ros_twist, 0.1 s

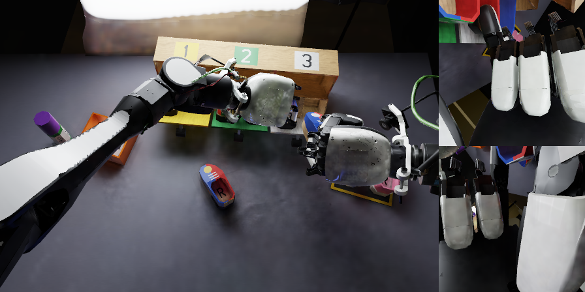R 430 -140 165, 21 14 -97, 4 -99 -13, 38, tips 39 103 69, 43 40 74, 22 73 5, 37 71 -9, 48 71 -25. L 543 -28 97, -7 -1 -100, -9 -100 2, 44, tips 44 -107 72, 44 -37 75, 22 -72 11, 34 -72 -3, 47 -70 -18. Camera 173 51 726, 40 1 -92, 2 -100 0

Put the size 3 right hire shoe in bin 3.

right_twist: {linear: {x: 0.000, y: 0.000, z: 0.000}, angular: {x: 0.00, y: 0.00, z: 0.00}}
right_gripper: {position: 0.020}
right_thumb: {thumb_x: 0.000, thumb_y: 0.000, thumb_z: 0.000}
right_index: {index_x: 0.000, index_y: 0.000, index_z: 0.000}
right_middle: {middle_x: 0.000, middle_y: 0.000, middle_z: 0.000}
right_ring: {ring_x: 0.000, ring_y: 0.000, ring_z: 0.000}
right_little: {little_x: 0.000, little_y: 0.000, little_z: 0.000}
left_twist: {linear: {x: -0.118, y: 0.027, z: 0.088}, angular: {x: 0.07, y: 0.04, z: -0.05}}
left_gripper: {position: 0.050}
left_thumb: {thumb_x: 0.000, thumb_y: 0.000, thumb_z: 0.000}
left_index: {index_x: 0.000, index_y: 0.000, index_z: 0.000}
left_middle: {middle_x: 0.000, middle_y: 0.000, middle_z: 0.000}
left_ring: {ring_x: 0.000, ring_y: 0.000, ring_z: 0.000}
left_little: {little_x: 0.000, little_y: 0.000, little_z: 0.000}
